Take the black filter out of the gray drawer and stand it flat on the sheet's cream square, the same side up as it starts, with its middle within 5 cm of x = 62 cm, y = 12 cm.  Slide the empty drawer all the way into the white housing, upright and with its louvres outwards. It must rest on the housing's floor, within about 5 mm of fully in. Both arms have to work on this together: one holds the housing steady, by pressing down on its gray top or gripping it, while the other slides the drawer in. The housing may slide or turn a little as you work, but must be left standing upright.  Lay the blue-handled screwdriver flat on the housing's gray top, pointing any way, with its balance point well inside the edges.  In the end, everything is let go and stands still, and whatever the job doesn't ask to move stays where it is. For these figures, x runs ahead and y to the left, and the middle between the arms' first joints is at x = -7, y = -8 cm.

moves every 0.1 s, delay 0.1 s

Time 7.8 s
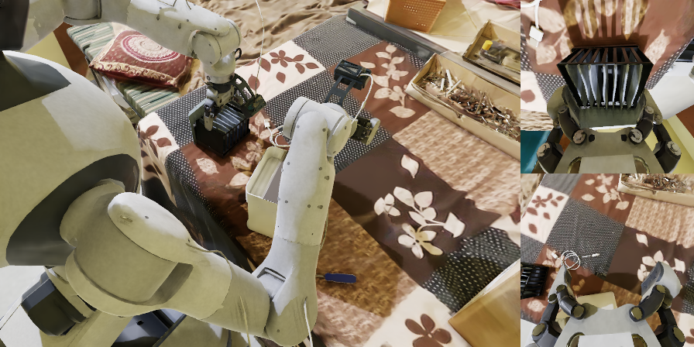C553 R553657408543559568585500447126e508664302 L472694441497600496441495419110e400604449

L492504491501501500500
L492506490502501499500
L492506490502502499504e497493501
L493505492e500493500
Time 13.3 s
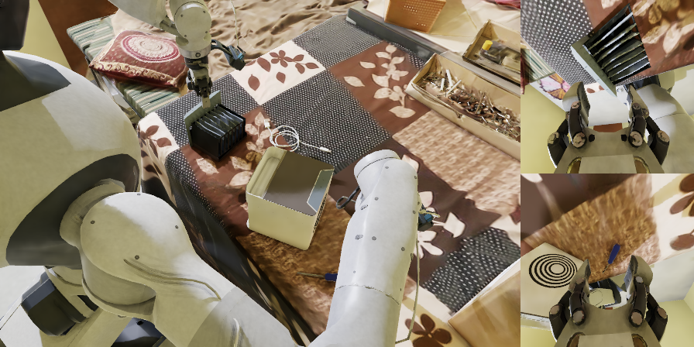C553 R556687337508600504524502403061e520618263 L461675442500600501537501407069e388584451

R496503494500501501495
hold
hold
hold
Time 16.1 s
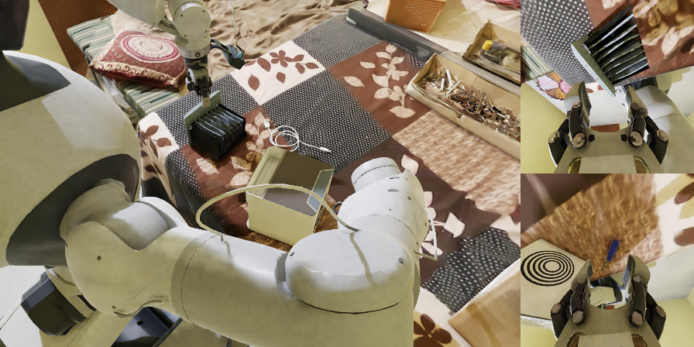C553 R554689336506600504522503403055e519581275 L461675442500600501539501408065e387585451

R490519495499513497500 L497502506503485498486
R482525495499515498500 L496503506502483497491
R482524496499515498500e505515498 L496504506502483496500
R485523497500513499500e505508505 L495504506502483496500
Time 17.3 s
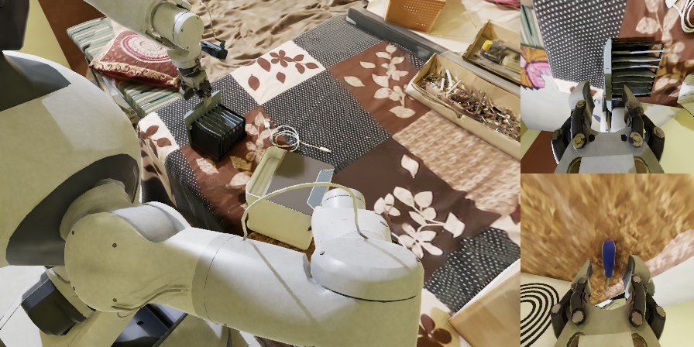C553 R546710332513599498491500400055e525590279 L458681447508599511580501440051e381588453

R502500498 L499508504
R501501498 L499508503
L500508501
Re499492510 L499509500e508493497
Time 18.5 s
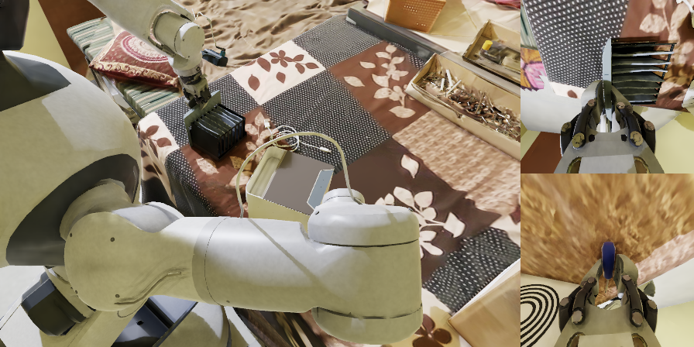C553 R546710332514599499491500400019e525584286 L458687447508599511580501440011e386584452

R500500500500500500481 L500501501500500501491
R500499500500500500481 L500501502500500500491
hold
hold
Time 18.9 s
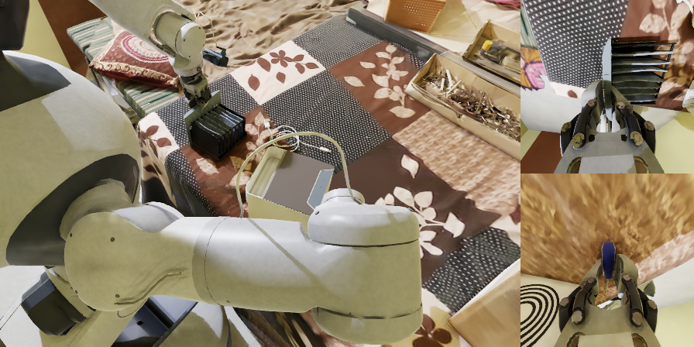C553 R546710332514599499491500400019e525584286 L458687447507599511580501440011e386584451

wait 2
R500477501 L501489505501502499491
R500454502 L503477508502504498491
R502449506502496499490 L507475516503504497491
R501457507502491499490e478463502 L510480521503504497491e501480493
R500470504500492500490e482469509 L507487520503503498491e504483493
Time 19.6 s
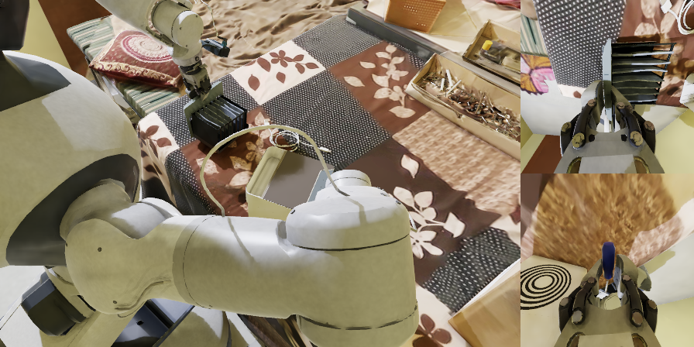C553 R545695333512599500495500400019e519575283 L460681451511599512576500435011e385579450

R501473503499490499490 L508491526503503499491
R499474505500488499490 L511495532502503499491
R500473507501488499490 L512496536503502498491
R499473507501488499490 L512497535503503498491
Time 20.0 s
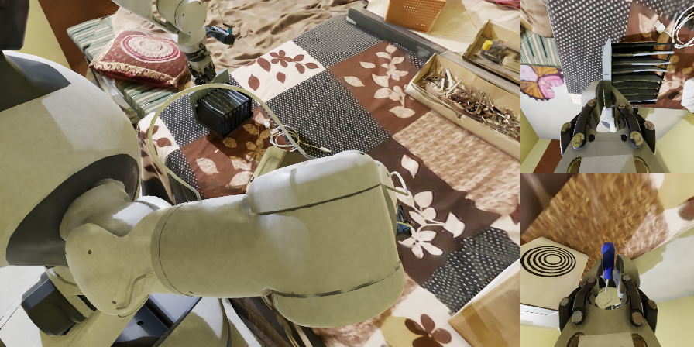C553 R545684335512599501511500401019e512564285 L463678461513598514573500432011e387576449

R499472506500487499490 L512498535502503498491
R499473506500487499490 L512497534502503498491
R499473506501488499490 L512497535502503498491
R498473507501487500490 L512497536503503498491e507513502
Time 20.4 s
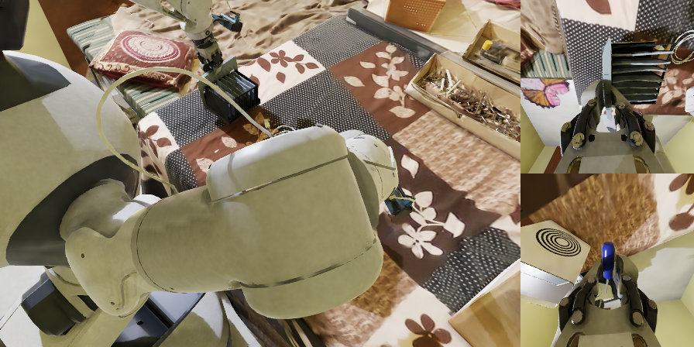C553 R544674337512599504529500404019e506558284 L468677474517597516569500428011e390578449

R499474507500488499490 L511497535503502498491e507515503
R499477509500488499490 L513497532501502498491
R497478512501487499490 L514496534502503498491
R497480512501487499490 L514496534503503498491
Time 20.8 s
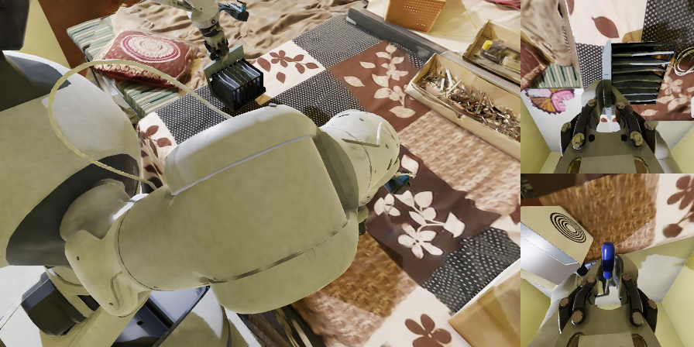C553 R542666340511599505543500410019e500554284 L472676486519597517566500425011e392582449

R495484515500487499490 L514497534503503497491
R493487518500486499490 L514498535502503497491
R493490517501487499490 L512498531502502498491
R491496521500486500490 L515499531505501495491
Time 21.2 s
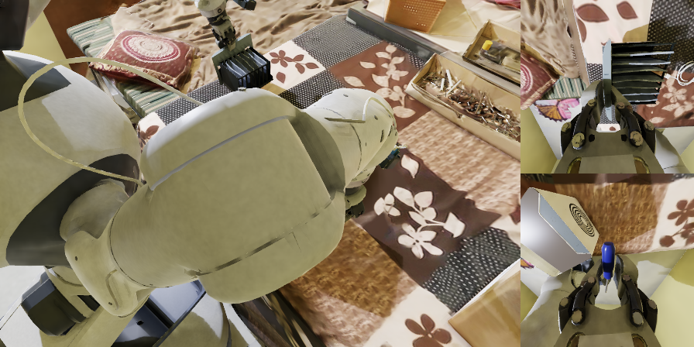C553 R539659346510599508561501421019e498552285 L477675501524595519561500421011e400589448

R487499527500484500490 L520500531507500492491
R490500521500488500490 L514501522505499494491
R489501522500488500490 L514502520504500494491e509522496
R486503528500484500490 L519502525506500491491
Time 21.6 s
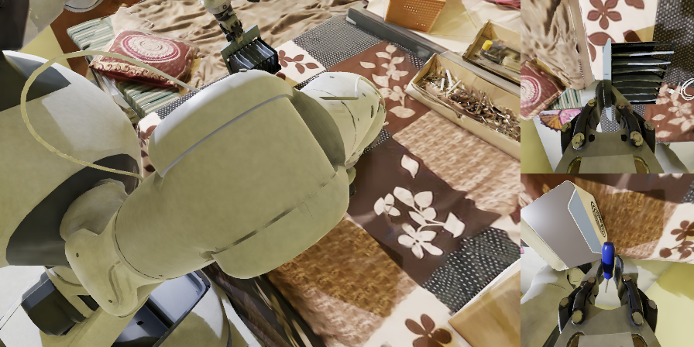C553 R535658355508599510575501434019e499552289 L483676511531591526561502420011e405596446

R489502522500488500490 L515502517504499492491
R489503522500488500490 L506505507506499492491
R487503526500485500490 L503505504508500489491
R489502521500488500490 L499505499505501493491
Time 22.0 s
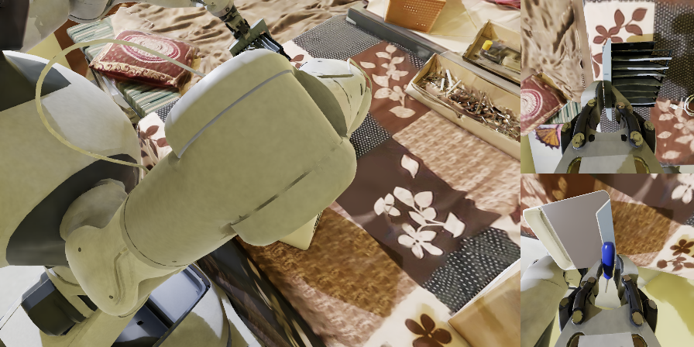C553 R530659364506599512586501449019e501552295 L488677518543584534561501421011e405601447

R491502518500490500490 L497503494504501494491
R492502517500490500490 L496499494505500493491
R492502517500491500490 L493500494504500494491
R494501513500493499490 L496501494504501495491
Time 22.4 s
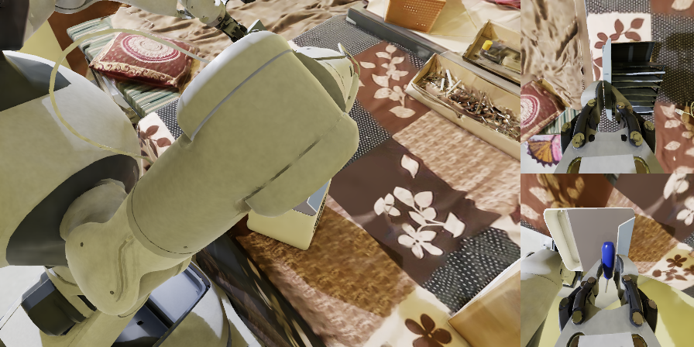C553 R526659371504599513592501461019e502552300 L487679517550577540561501421011e396598451

R494501511500494499490 L498500495503501496491
R497501507500497500490 L496500496503500496491
R499501503 L495499496504500495491
L494500495504500495491
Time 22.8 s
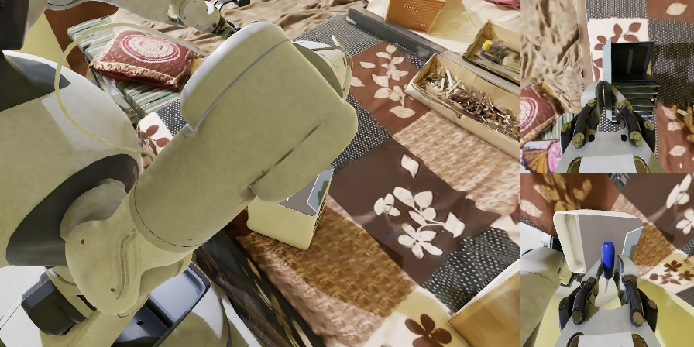C553 R524660375504599513595500468019e502553304 L485679515555571544561501421011e389597453

L495501494504500495491
L495501495504500494491e483506504
L497501496502500496491e488506503
L499501497
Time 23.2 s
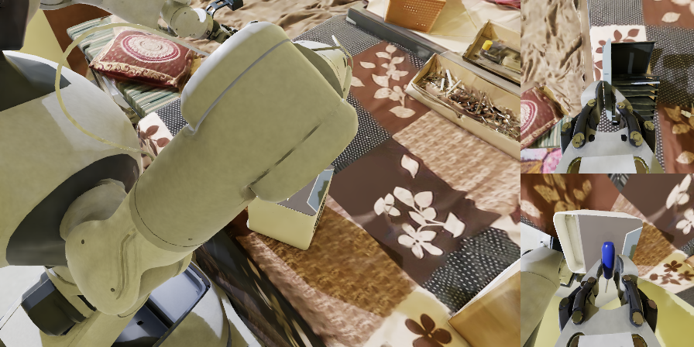C553 R524660375504599513595500468019e502553304 L483679514560564548561502421011e384598454

L502498499
L502498500
L501498500
L501498500
L501498500
L502498500
L502498500
L501498500
hold
hold
L501498501
L501498501
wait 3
R501506501 L506499504
R501513502 L510500507
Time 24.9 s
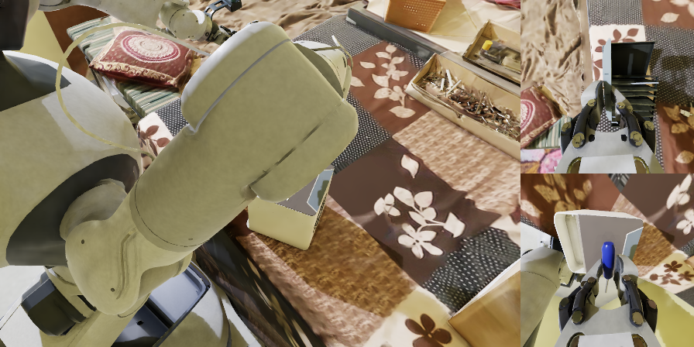C553 R524660375504599513595500468019e502553304 L483680514561564548561500421010e383599454

R501517501 L512501507
R501518500 L511502507
R501515499 L512502508500501501491
R500511499 L512502508
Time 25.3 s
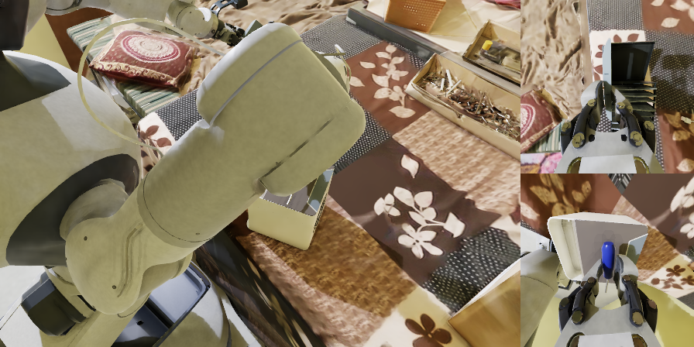C553 R524665376504599514595501468019e504555307 L487679516561563548561501421010e387601453

R500509499 L511502509
R500509499 L511502509500499499491
R500505498499500500517 L511502509501499498491
R500502498499500500517 L509502507
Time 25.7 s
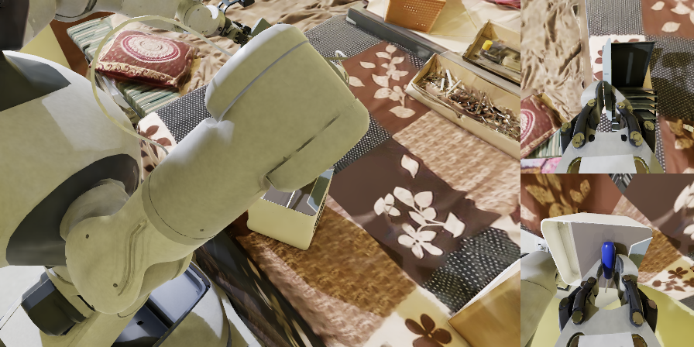C553 R524669376504599513595501468020e506556308 L492680520561563548561501421010e394604451

R501501499500500499515 L507501505
L506501504
R500501498 L506502504500500499491
R500501498 L505503504
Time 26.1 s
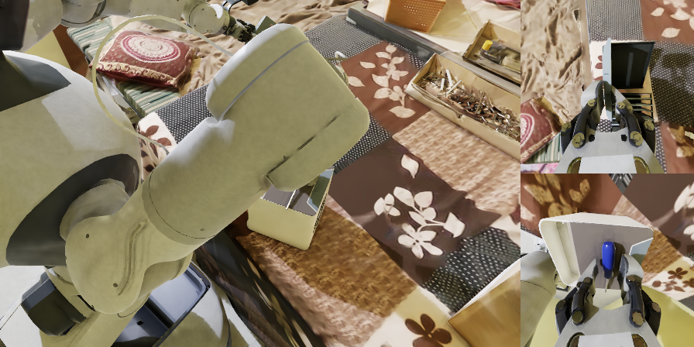C553 R524670376504599513595500469035e506556309 L495679522562562548561501421010e398607450

R501502499 L505503504
R501502499 L503502502
R501503499
R501503499
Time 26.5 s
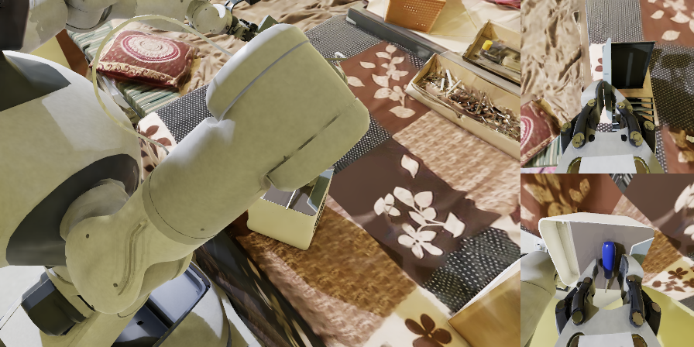C553 R524670376504599514595500469035e506556309 L497680524562561549561501421010e401609448

R501503499
R501503498
R500503498
R500503498
R500503498
R500503498
R500503498
R500503498 L497477501499500502491
R500503498 L494453502497500505491
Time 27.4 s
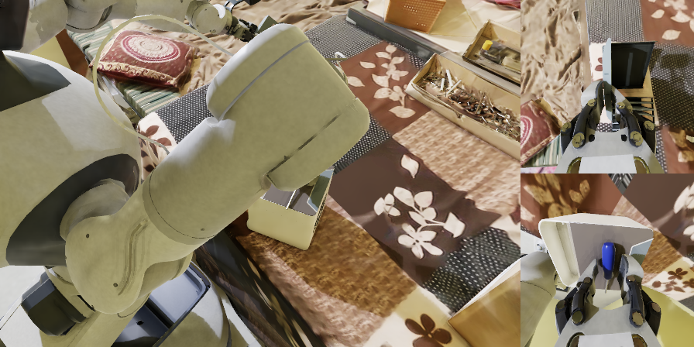C553 R524670376504599514595500469035e506556309 L496680523562563548561501421010e400607449

R500503498 L494437503497500505491
R500503498 L494439501496500504491
R500503498 L490461486493498508491
R500503498 L487477476491496511491
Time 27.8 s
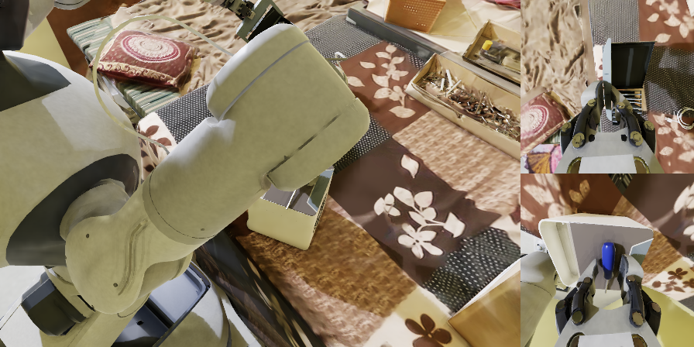C553 R524670376504599514595500469035e506556309 L493660523555571544562500421010e396595450

R500503498 L488491466489496512491e495485499
R500503498 L487496466490496512491e497490499
R500503498 L493497475493497507491
R500503498 L493497475493497507491
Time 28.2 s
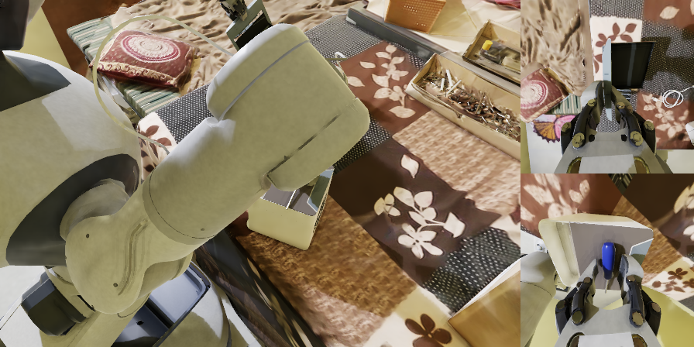C553 R524670376504599514595500469035e506556309 L487657512540584536566500425010e395588450

R500503498 L489499469491496510491
R500503498 L493499474493498508491
R500503498 L494500474494497507491
R500503498 L491502469494494507491
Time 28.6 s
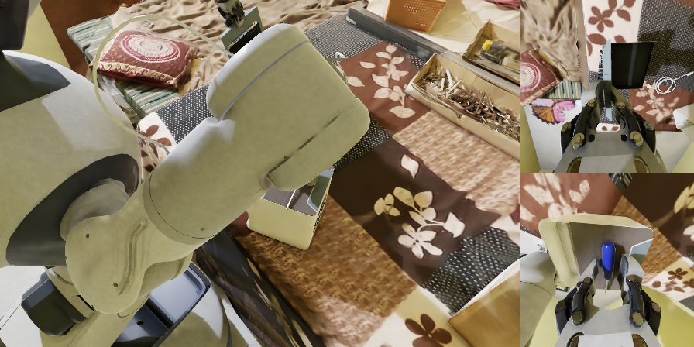C553 R524670376504599514595500469035e506556309 L483657500528592527570500429010e396584449

R500503498 L494502467494495506491
R500503498 L495503466495495505491
R500503498 L495504465495494504491
R500503498 L496505461495494504491e497502502
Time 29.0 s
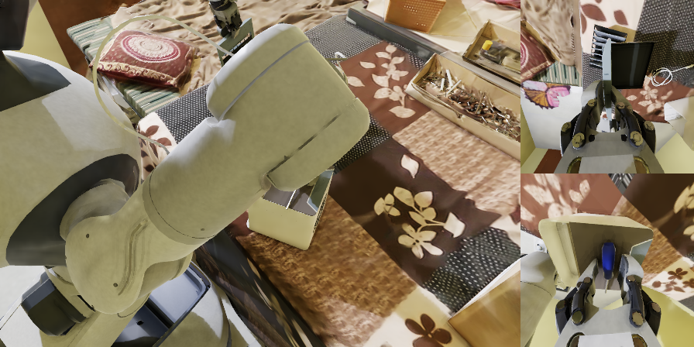C553 R524670376504599514595500469035e506556309 L480658489519596522576500435010e396582448

R500503498 L497503476497496503491e498504502
R500503498 L499504475496496502491
R500503498 L496506470496494503491
R500503498 L496507461495494504491
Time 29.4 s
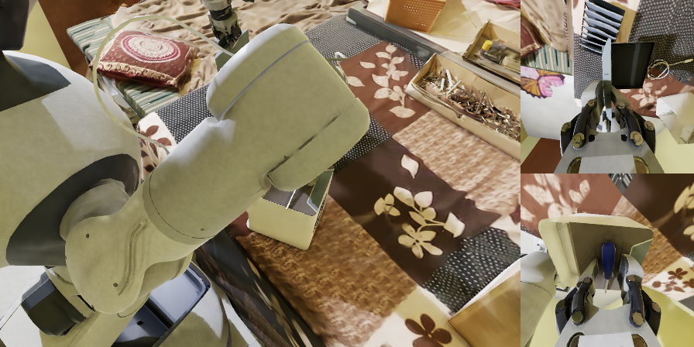C553 R524670376504599514595500469035e506556309 L479660476512598517582500443010e396582448

R500503498 L498505474497497502491
R500503498 L498506476498498501491
R500503498 L495509471498496501491
R500503498 L494511462498496502491
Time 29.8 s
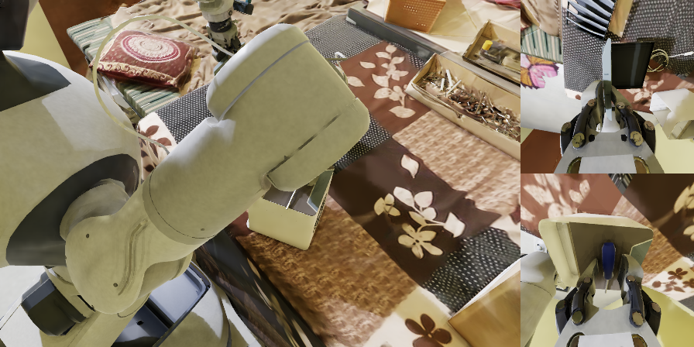C553 R524670376504599514595500469035e506556309 L478662467508599514585500448010e396583448

R500503498 L496507474e501495498
R500503498 L496508478500500501491
R500503498 L495511474501498500491
R500503498 L492514468502499501491e510474485
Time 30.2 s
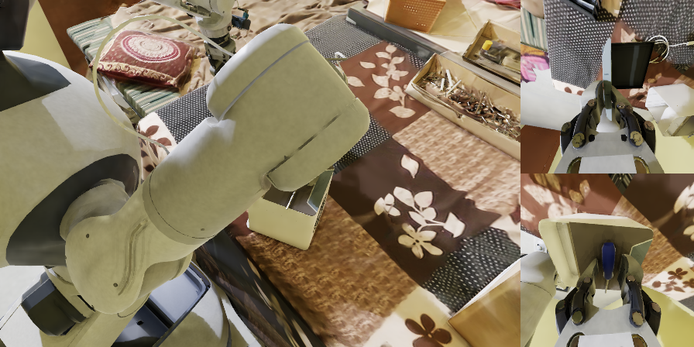C553 R524670376504599514595500469035e506556309 L477667452507599510588499453010e396580447

R500503498 L492509481
R500503498 L492509482501499501491
R500503498 L493512474
R500503498 L492515466501499501491e512490489
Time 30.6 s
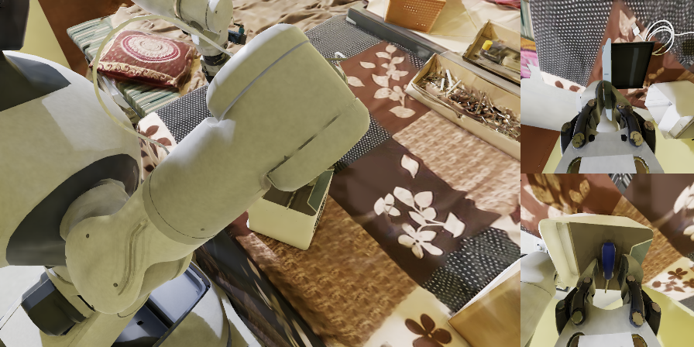C553 R524670376504599514595500469035e506556309 L475670444507599512589499455010e399574444

R500503498 L494510478e512488488
R500503498 L494509480501499501491
R500503498 L494510475
R500503498 L492514463500499501491e514496490
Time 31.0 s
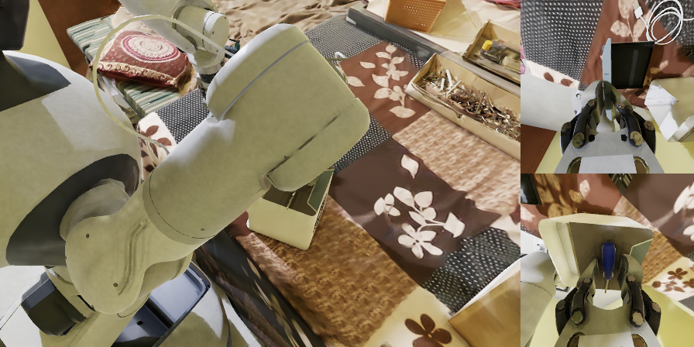C553 R524670376504599514595500469035e506556309 L473675432506599512591499458010e403571440

R500503498 L494509474e514489486
R500503498 L494507479
R500503498 L495508475501499499491
R500503498 L493510464
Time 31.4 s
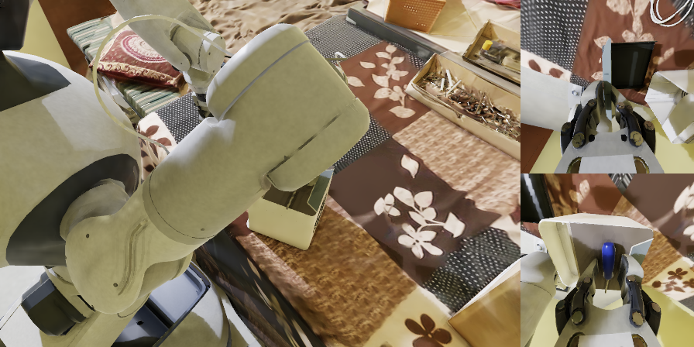C553 R524670376504599514595500469035e506556309 L471679421506599512592499460010e407569436

R500503498 L494506475e514484479
R500503498 L495506476499501499491e515482475
R500503498 L495505480
R500503498 L493507477
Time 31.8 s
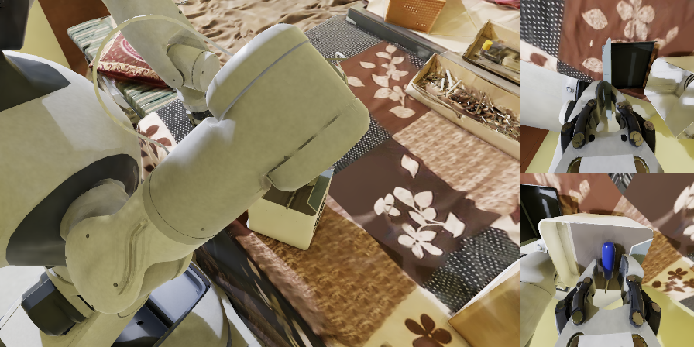C553 R524670376504599514595500469035e506556309 L470682410508599510592497460010e412566430

R500503498 L495505479500500500491
R500503498 L497503485e508493486
R500503498 L499502488e508493485
R500503498 L499502491
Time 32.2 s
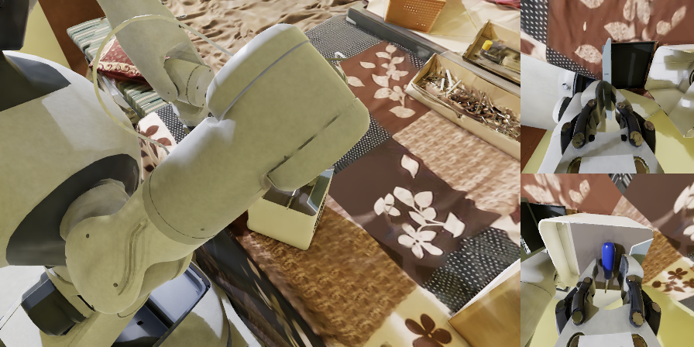C553 R524670377504599514595500469035e506556309 L468684401508599510592497461010e416564425

R500503498 L499503492
R500503498 L500502492
R500503498 L500502492
R500503498 L500502492e505497490
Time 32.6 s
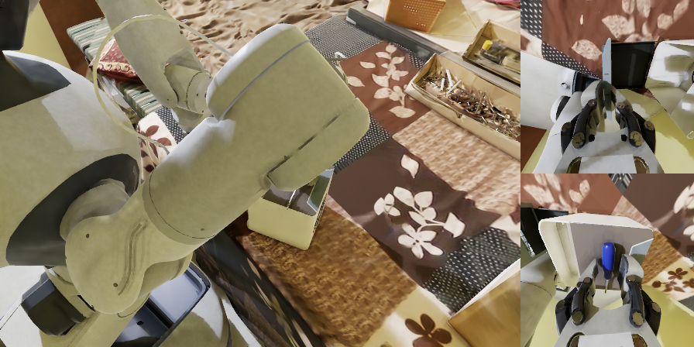C553 R524670377504599514595500469035e506556309 L468685398508599511592497461010e419564422

R500503498 L500502493e505497490
R500503498 L500501497
R500503498
R500503498
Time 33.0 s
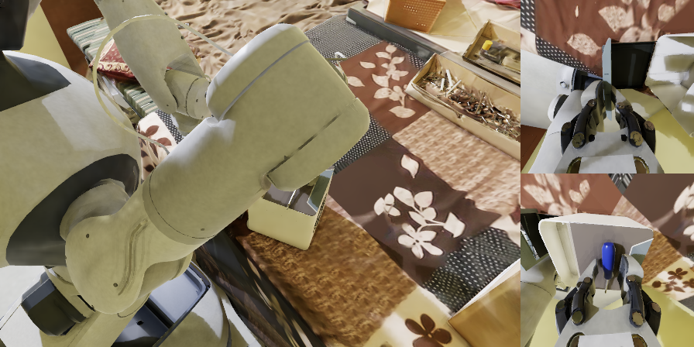C553 R524670377504599514595500469035e506556309 L468685395508599510592497460010e420563419

R500503498
R500503498
R500503498
R500503498
R500503498
R500503498
R500503498 L506499496
R500503498 L512499492
R500503498 L517499490
R500503498 L518500490
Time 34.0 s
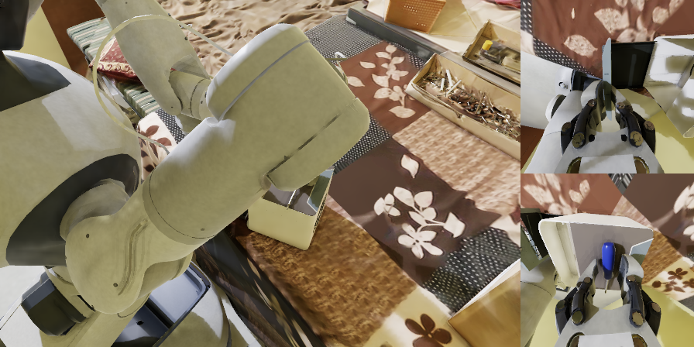C553 R524670377504599514595500469035e506556309 L472685394508599511592497461010e422564417

R500503498 L511501493
R500503498 L509501493
R500503498 L509501494
R500503498 L511501493
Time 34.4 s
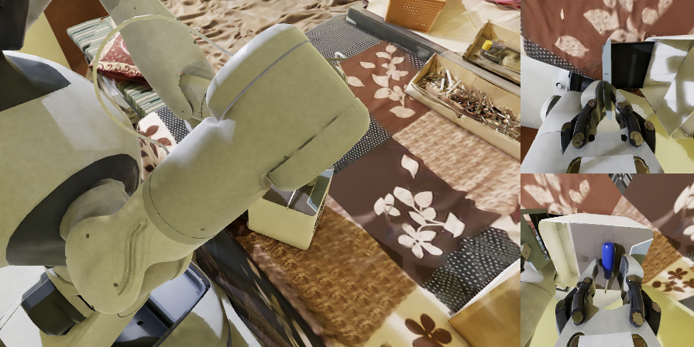C553 R524670377504599514595500469035e506556309 L477685392508599512592497461010e425566415

R500503498 L506501495
R500503498 L505501495
R500503498 L505502496
R500503498 L506502495
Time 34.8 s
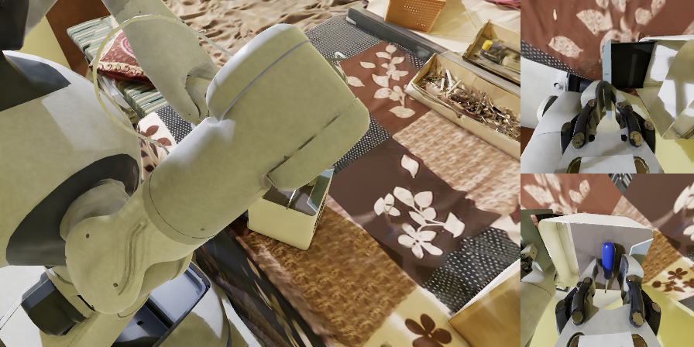C553 R524670377504599514595500469035e506556309 L480686391508599512592497461010e426567414

R500503498 L506502495
R500503498 L506502495
R500503498 L503501496e501506504
R500503498 L500501497e500504505
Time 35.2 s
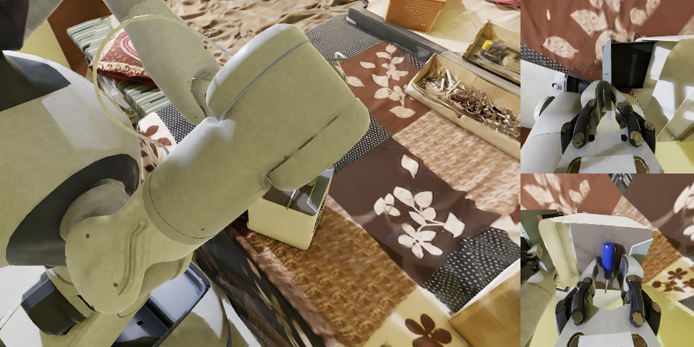C553 R524670377504599514595500469035e506556309 L482686390508599512592497461010e428568413

R500503498 L500500498
R500503498
R500503498
R500503498
R500503498
R500503498
R500503498 L499501499
R500503498 L499503499
R500503498 L499502499500500500525
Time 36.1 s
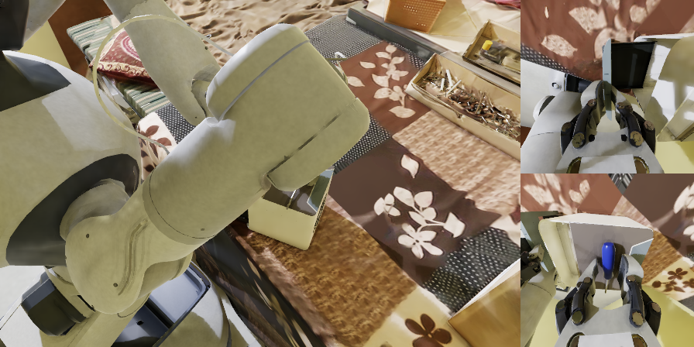C553 R524670377504599514595500469035e506556309 L482686389508599511592497460010e428570414

R500503498 L499501500500500499525
R500503498 L499501500500500500520
R500503498
R500503498
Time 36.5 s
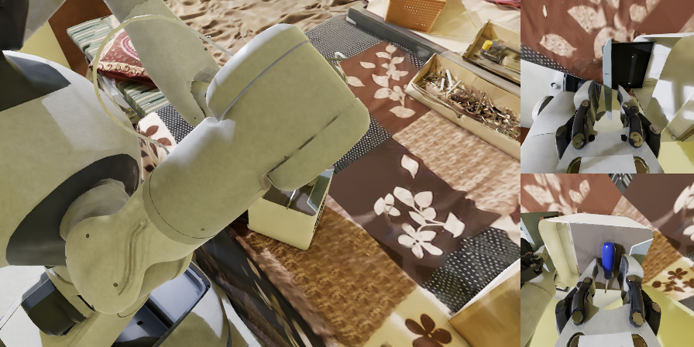C553 R524670377504599514595500469035e506556309 L482687389508599511592497461034e428570414

R500503498
R500503498
R500503498 L496481501500500499500
R500503498 L493461503
R500503498 L485468507497501491491
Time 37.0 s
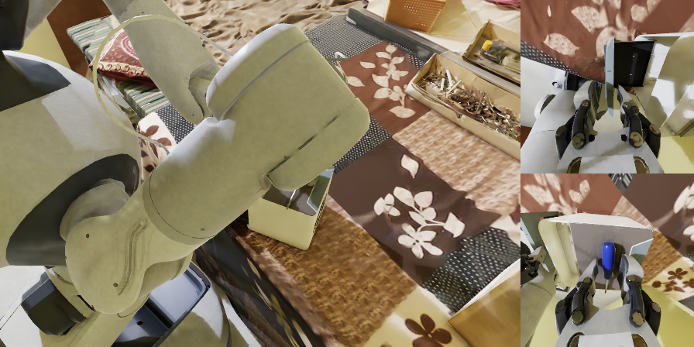C553 R524670377504599514595500469035e506556309 L481682390508599511592497461034e425567415

R500503498 L476486510495503484491
R500503498 L469504510494504484487
R500503498 L475511507494503485492
R500503498 L484521503493502486490
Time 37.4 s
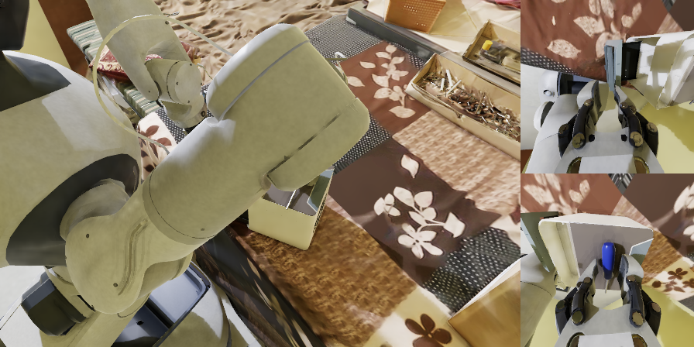C553 R524670377504599514595500469035e506556309 L475677393531595504587474458021e412561426

R500503498 L491527500493503485493
R500503498 L493531499493503485492
R500503498 L493533499493502486495e499540525
R500503498 L495533499493502486500e499544523
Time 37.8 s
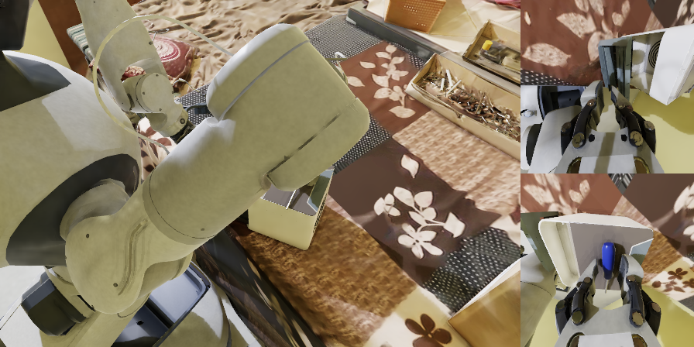C553 R524670377504599514595500469035e506556309 L474685393551586494576452457011e409568434

R500503498 L496532498492502485500
R500503498 L506526496495500491494
R500503498 L515521494498499497494
R500503498 L527509488
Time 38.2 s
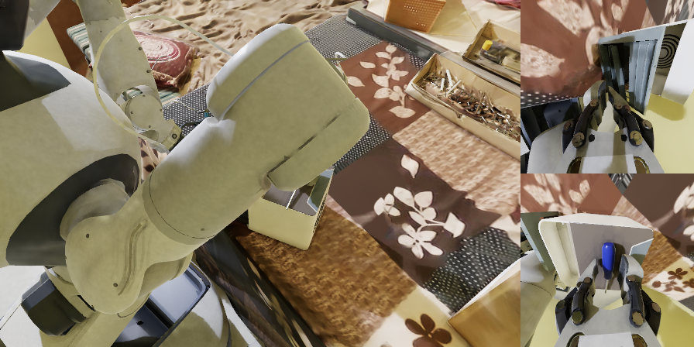C553 R524670377504599514595500469035e506556309 L475697392566574486564435459001e411585441

R500503498 L528503488
R500503498 L519500491e505510498
R500503498 L516499493e503509500
R500503498 L516499493
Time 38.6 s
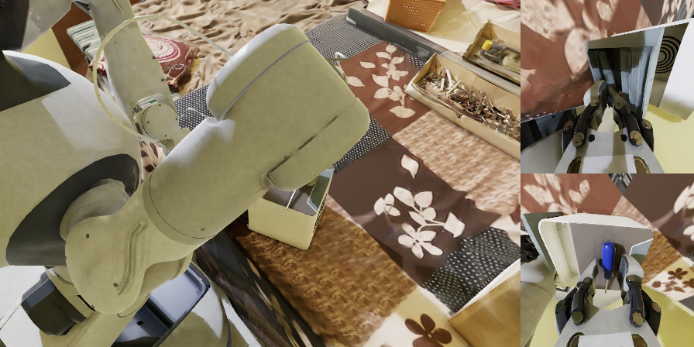C553 R524670377504599514595500469035e506556309 L484698388567573485563434459000e416590438

R500503498 L517498492
R500503498 L510499495
R500503498 L508499496
R500503498 L509500496
